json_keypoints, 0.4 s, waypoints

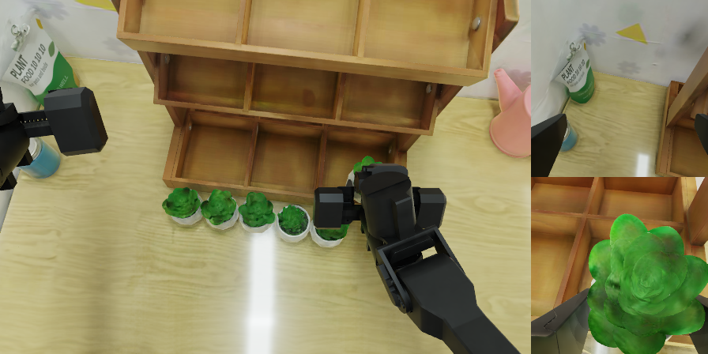R 338 -133 112, 73 2 -68, 4 -100 1, 52. L 339 295 349, 77 15 -62, 18 -98 0, 86. Camera 123 23 764, 32 1 -95, 4 -100 0
{"right": {"points": [250.7, -135.8, 194.0, 337.0, -97.4, 111.8, 339.6, -169.0, 112.2]}, "left": {"points": [246.4, 277.4, 423.4, 348.8, 243.0, 348.9, 329.2, 347.2, 349.3]}}

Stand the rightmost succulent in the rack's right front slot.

{"right": {"points": [280.3, -127.3, 175.4, 369.6, -102.0, 92.8, 365.4, -166.0, 93.6]}, "left": {"points": [246.3, 277.4, 423.4, 348.7, 242.9, 349.0, 329.2, 347.1, 349.4]}}
